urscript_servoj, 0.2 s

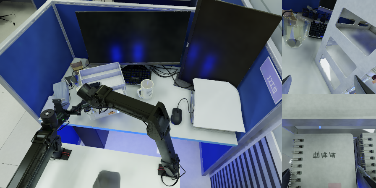R joints 70 108 103 -56 25 37, 225 104 201, 52 28 -81, 46 -89 -1, 88. L joints 1 2 3 -10 10 -18, 240 274 128, 96 -17 -22, -9 -93 36, 89. Camera -257 -193 929, 62 10 -78, 15 -99 0
servoj([1.2292, 1.8805, 1.8030, -0.9741, 0.4369, 0.6402]) # right
rq_move(2) # right
servoj([0.0251, 0.0322, 0.0472, -0.1821, 0.1793, -0.3196]) # left
rq_move(0) # left

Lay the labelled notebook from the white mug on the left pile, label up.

servoj([1.2294, 1.8984, 1.9120, -1.0600, 0.4458, 0.6442]) # right
rq_move(0) # right
